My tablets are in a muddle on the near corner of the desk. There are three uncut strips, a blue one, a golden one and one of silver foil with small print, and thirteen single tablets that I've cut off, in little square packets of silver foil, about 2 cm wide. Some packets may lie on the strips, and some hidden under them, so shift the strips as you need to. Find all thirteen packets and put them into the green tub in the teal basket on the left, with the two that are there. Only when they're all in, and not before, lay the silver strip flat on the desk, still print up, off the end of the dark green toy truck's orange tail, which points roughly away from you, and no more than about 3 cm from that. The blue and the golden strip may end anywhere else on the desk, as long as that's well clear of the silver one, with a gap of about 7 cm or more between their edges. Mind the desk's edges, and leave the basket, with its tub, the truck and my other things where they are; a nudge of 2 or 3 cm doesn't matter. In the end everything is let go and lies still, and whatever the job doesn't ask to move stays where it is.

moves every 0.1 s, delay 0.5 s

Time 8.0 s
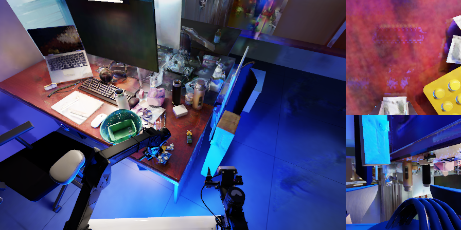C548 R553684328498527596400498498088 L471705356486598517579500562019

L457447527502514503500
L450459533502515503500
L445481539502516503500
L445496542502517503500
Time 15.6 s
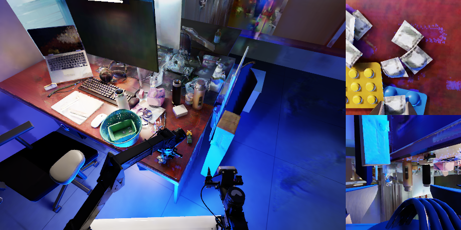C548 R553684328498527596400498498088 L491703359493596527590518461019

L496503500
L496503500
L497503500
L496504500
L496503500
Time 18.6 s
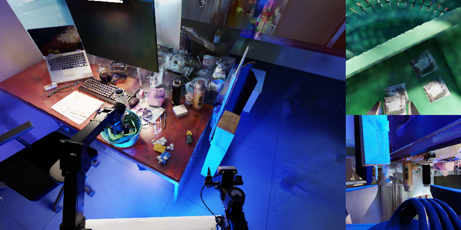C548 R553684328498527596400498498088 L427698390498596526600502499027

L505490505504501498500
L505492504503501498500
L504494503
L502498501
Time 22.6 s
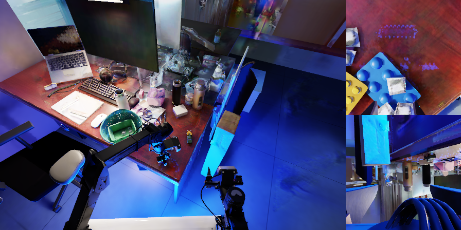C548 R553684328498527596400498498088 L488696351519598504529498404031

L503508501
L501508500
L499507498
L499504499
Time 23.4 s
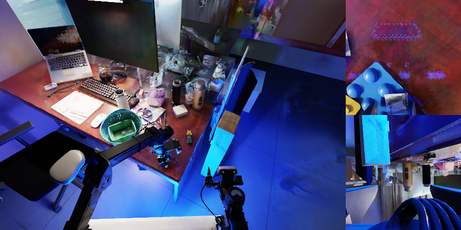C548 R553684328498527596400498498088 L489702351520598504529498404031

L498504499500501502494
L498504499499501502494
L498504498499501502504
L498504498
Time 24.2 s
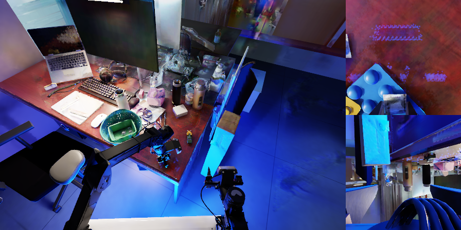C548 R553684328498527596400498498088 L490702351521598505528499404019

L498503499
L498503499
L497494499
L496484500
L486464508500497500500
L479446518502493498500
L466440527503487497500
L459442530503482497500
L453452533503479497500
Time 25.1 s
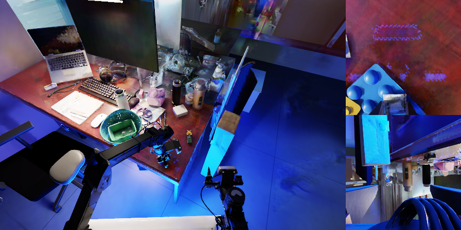C548 R553684328498527596400498498088 L490702351520598504528499404019

L450458534503477497500
L447465537503475497500
L446471538503474497500
L444486538503474497500
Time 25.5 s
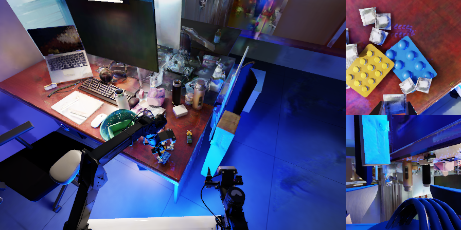C548 R553684328498527596400498498088 L480686357519598506537498407019

L443495538502475498500
L447510539503477497500
L451524535503479497500
L466539529504484498500
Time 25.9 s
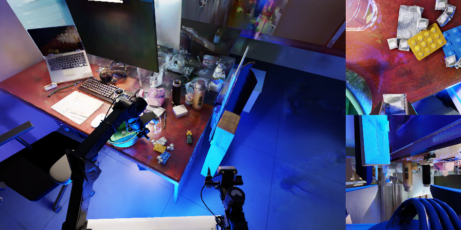C548 R553684328498527596400498498088 L461672371519597515563500422019

L479545524506488498500
L492536516507494498500
L497521513507497498500
L499499512507498498514
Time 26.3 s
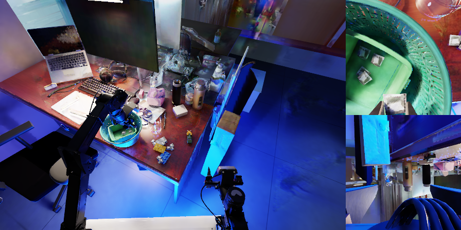C548 R553684328498527596400498498088 L438675384515597520583498445019

L499486510506499498513
L499487507504499499508
L500488506504499499500
L500489505503499499500
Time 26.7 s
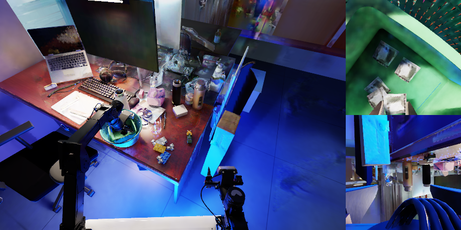C548 R553684328498527596400498498088 L431696388513597520589498455019

L500489505503499499500
L500490505503499499500
L500491504503499499500
L500492504503499499500
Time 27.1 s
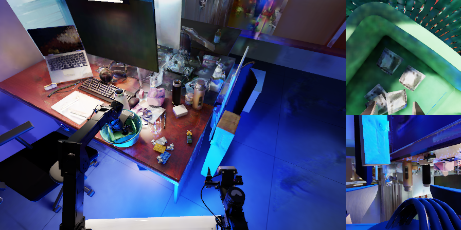C548 R553684328498527596400498498088 L430697390513596523590499456030

L500493503
L500497502
L499499501
hold
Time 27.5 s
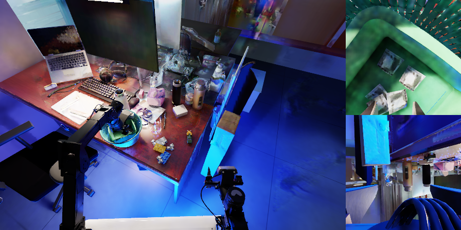C548 R553684328498527596400498498088 L430696390513596524590499456030

hold
hold
hold
L501490499
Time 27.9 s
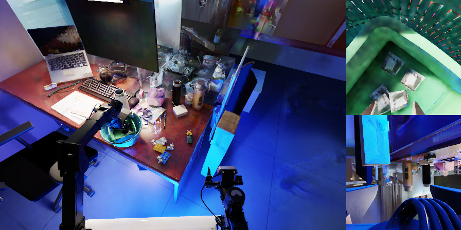C548 R553684328498527596400498498088 L430694391514596526590499456030

L502481498
L510463493500500500540
L518451487499500500540
L534454476498500501534
L543464468497499502515
L551482463496499502505
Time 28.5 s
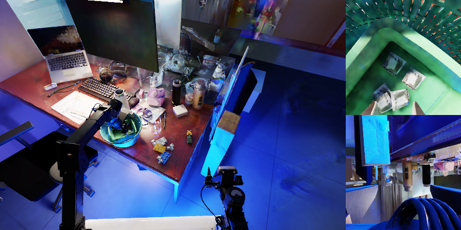C548 R553684328498527596400498498088 L430693391514595526590499457030

L552491462497498502500
L552504464498498502500
L552513465498498502500
L549525470499497501500
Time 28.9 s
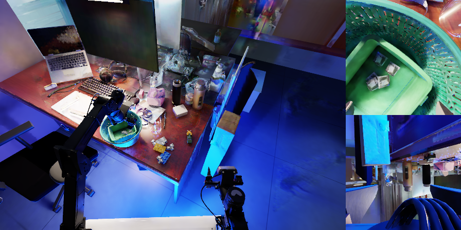C548 R553684328498527596400498498088 L440674387514595528590499456076

L545533473500497501500
L533543482501497501500
L522549490
L508540499502498500500
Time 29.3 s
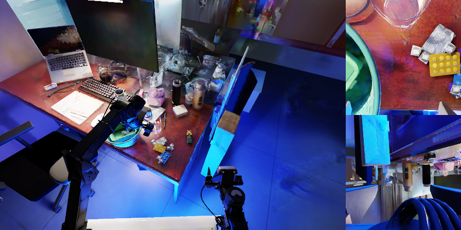C548 R553684328498527596400498498088 L459671374513596525590499456078

L501527505
L499514506
L499505504
L499502502
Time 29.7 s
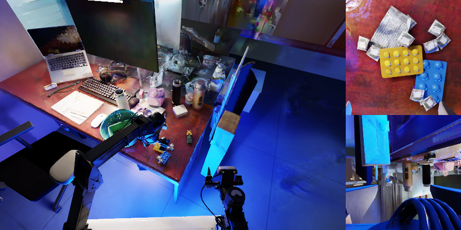C548 R553684328498527596400498498088 L478687361512597522590499456078

L498503501
L498503501
L498503501
L498502500
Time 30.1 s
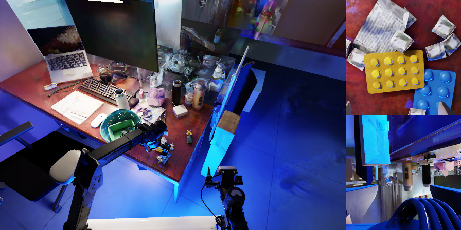C548 R553684328498527596400498498088 L479695361512596523590499457078

L499502500
L499502500
hold
hold
hold
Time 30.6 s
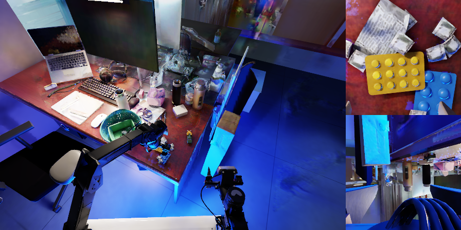C548 R553684328498527596400498498088 L479695362512596524591499458078

L500504501
L501507502500498501500
L501509502
L501508502500498500500
L502506503
L502508503500498499500
L502508502
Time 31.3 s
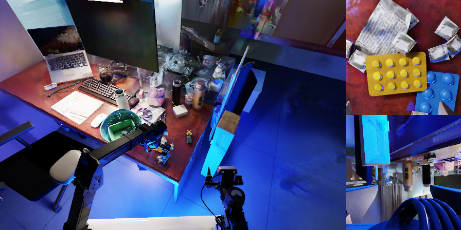C548 R553684328498527596400498498088 L479697362511596524591500458079

L501507502
L501506502
L502506503
L502507503
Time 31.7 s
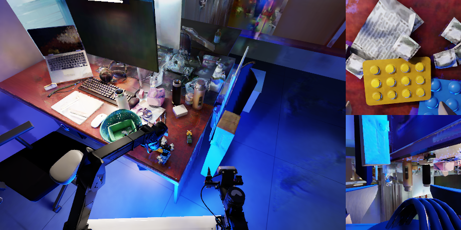C548 R553684328498527596400498498088 L479700363510597524591500459079

L501508502
L499510500
L497512497
L496512496
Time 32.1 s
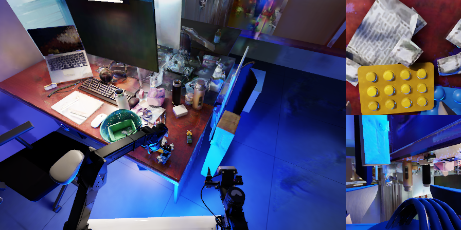C548 R553684328498527596400498498088 L479703363510597524592500460079

L496512496499499502471
L496511497498499502471
L491511498499499505484
L490511499499499505487
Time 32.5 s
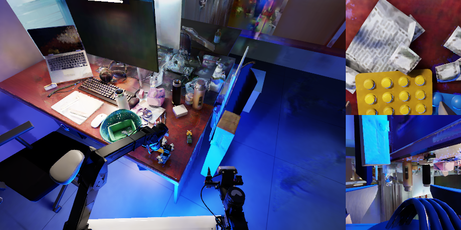C548 R553684328498527596400498498088 L480703364512596526592499460079

L490511499499499505487
L490511499499499505487
L490511499499498505490
L490511499499498505490
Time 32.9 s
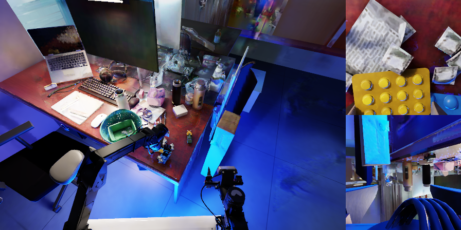C548 R553684328498527596400498498088 L482703364515595526592496460064

L490511499499499505490
L490511499499499505490
L490511499499499505490
L490511499499499505490
L490511499499498505490
L490511499499498505490
L488501498499499505490
L487491496499499505490
L475482488499500505490
L467472481499501504490
L469484480
L471502480501503500490
L481518486
L493519496
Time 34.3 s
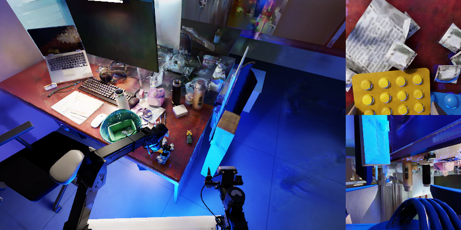C548 R553684328498527596400498498088 L479703362512596525592499460064

L502510501502501497514
L503502502501501498514
L502499501501501498510
L502499500
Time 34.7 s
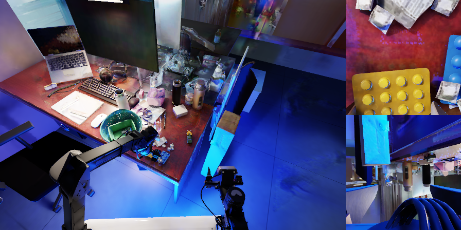C548 R553684328498527596400498498088 L466700354509597523591501459064

L502498500
L501498500
L501499499
L501499500
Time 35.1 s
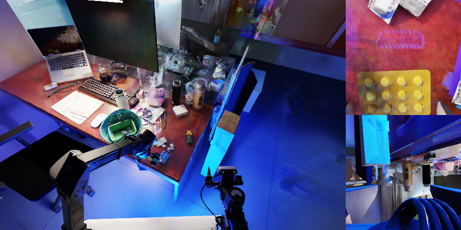C548 R553684328498527596400498498088 L465704353510596524591501459076

hold
hold
L502488501500501500500
L504478503500503500500
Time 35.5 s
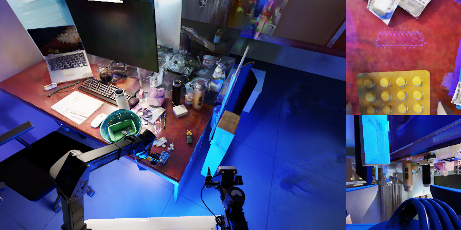C548 R553684328498527596400498498088 L465704353511596525591501458077

L519465514500511500500
L531460522499519501500
L529475519498516501460
L521493509497510503460
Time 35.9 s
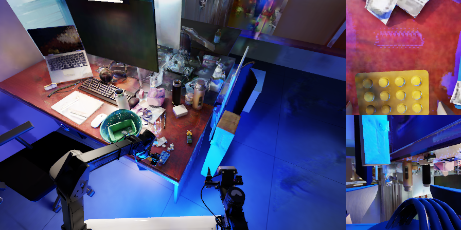C548 R553684328498527596400498498088 L466704353511596524591500458077

L510502502497505503469
L503502499498502501488
L500501498
hold
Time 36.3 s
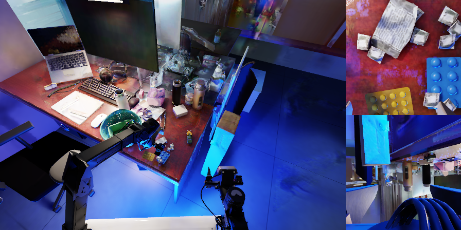C548 R553684328498527596400498498088 L473691361516595525585500448077

hold
hold
L507503500
L515504501500499501500
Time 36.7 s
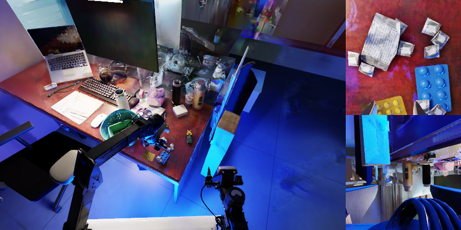C548 R553684328498527596400498498088 L478689363516596521580500440032

L529511501500495501500
L539517501500492501500
L531519500499493501500
L517517500499494501500
L505508502500496501500
L501502502
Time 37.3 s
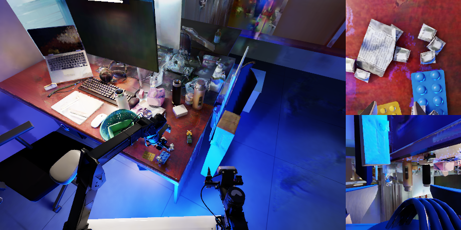C548 R553684328498527596400498498088 L482690364516596521580499441032

hold
hold
hold
hold
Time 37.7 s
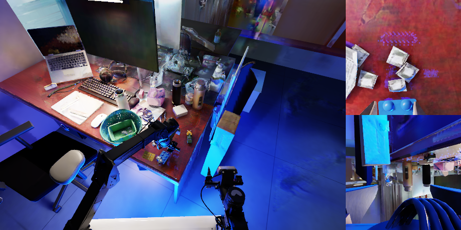C548 R553684328498527596400498498088 L493696364515597521583499445032

hold
hold
hold
hold
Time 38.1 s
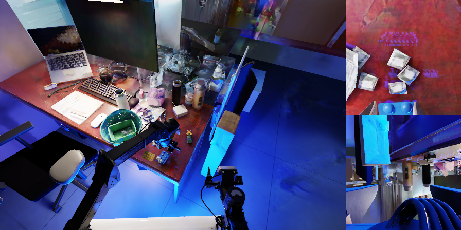C548 R553684328498527596400498498088 L493696364514597522584499446032

L500504500
L501508500
L502510500500499500500
L503510501
L502507501
L501506501
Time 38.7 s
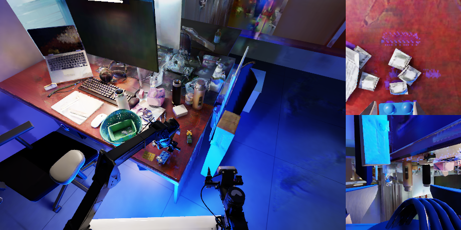C548 R553684328498527596400498498088 L493697365514597522585500447032

L501506502
L502506502
L501507502
L501507502
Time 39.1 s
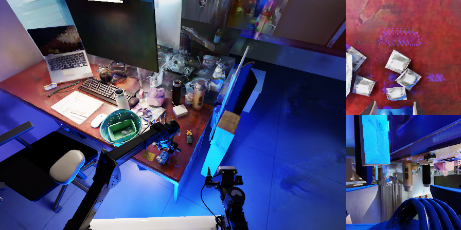C548 R553684328498527596400498498088 L494700364513597522585500447032

L501506502
L501504502
L500502501
L500501501501499499480
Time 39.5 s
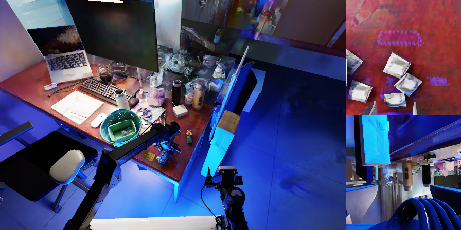C548 R553684328498527596400498498088 L494702365513597522585500447032

L500500501501500499480
L499499501500500500490
L498499501500500500494
L498500501500500500494
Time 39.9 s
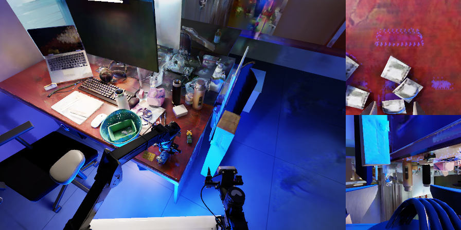C548 R553684328498527596400498498088 L494704365513597522585500447032

L499500500500500500494
L500500500500500500504
hold
hold
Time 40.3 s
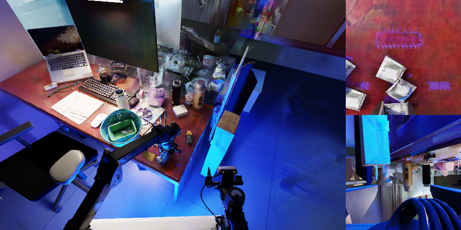C548 R553684328498527596400498498088 L495704365514597522585500448018

hold
L499490500
L498481501
L490461504502498499500
L482447506503496498500
L469442512503493498500
L459445516502491498500
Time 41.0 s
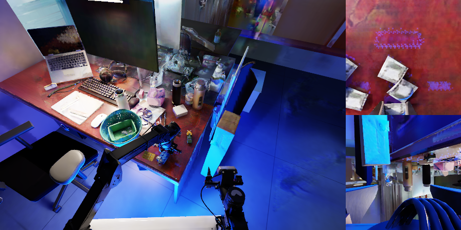C548 R553684328498527596400498498088 L495704365514597522585500448018

L448458517501489499500
L443466517501489499500
L442475520501488499500
L440482521500488500500
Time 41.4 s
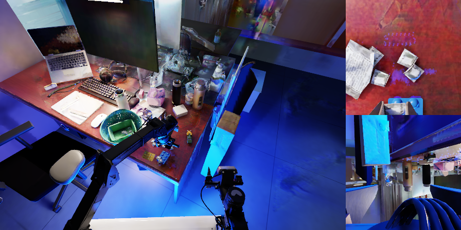C548 R553684328498527596400498498088 L490689367514596525587500451018

L439493521499489500500
L439499521499489500500
L443512520499490500500
L447524520499491500500
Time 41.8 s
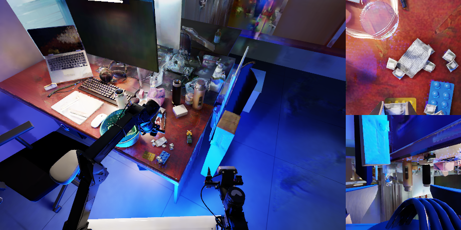C548 R553684328498527596400498498088 L470673375512595529594499465018

L461538517499494499500
L472546515499496499500
L489540510
L500532507
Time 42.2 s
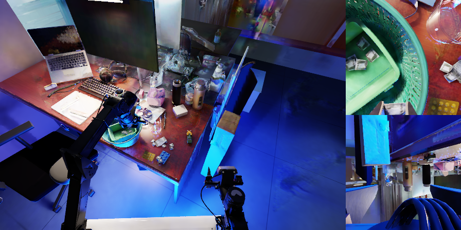C548 R553684328498527596400498498088 L444672383505596529598501482018

L504515505501502498514
L504500504501502499513
L504496503501501499508
L503499501
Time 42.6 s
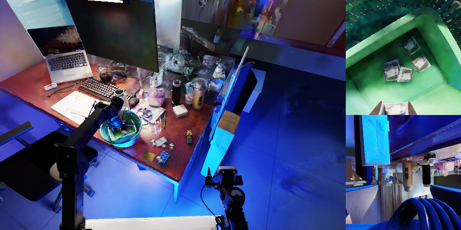C548 R553684328498527596400498498088 L427688387501597525600501492018

L503500500
L503500500
L503500500
L503500500
